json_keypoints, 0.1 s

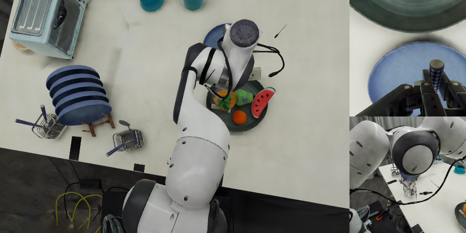R 748 -304 101, 20 -1 -98, -3 100 -2, 15. Camera 421 -205 926, 13 15 -98, -2 -99 -15
{"arm": {"points": [723.0, -302.6, 218.8, 748.1, -321.4, 101.7, 747.1, -286.9, 101.0]}}

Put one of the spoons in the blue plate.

{"arm": {"points": [732.6, -305.9, 184.7, 756.9, -316.3, 67.2, 757.1, -295.8, 67.2]}}
